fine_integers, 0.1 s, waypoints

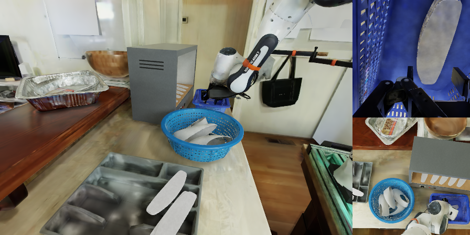R 588 -344 35, 22 -39 -89, 88 48 0, 54. Camera 403 608 401, 35 -83 -44, -92 -40 4
58828,-34389,3503,13835,23413,-3273,5397

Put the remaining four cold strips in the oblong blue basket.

58366,-33693,12904,13828,23462,-3338,6405
